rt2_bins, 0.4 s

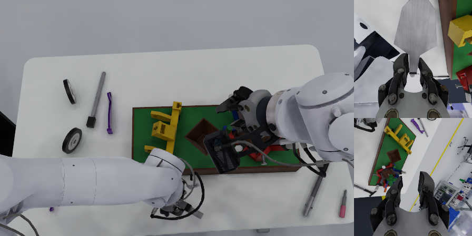R 409 -50 394, 40 43 -81, 71 41 57, 37. L 302 62 85, -2 -14 -99, 86 -50 5, 23. Camera 139 72 1019, 39 -2 -92, -6 -100 0

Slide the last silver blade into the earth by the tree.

0 124 120 111 159 109 128 168 155 121 166 108 125 142 255
